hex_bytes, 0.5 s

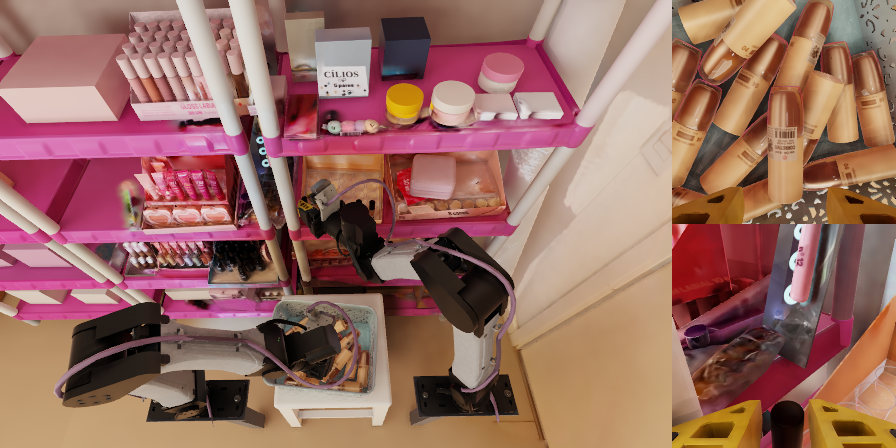R -86 678 508, -69 7 72, 72 -1 69, 21. L -57 856 191, 29 93 22, 90 -19 -40, 35. Camera 742, -2 84 55, 100 2 0

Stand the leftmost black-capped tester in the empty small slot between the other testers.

7F0804806800800800CAB800800800800800800A1B
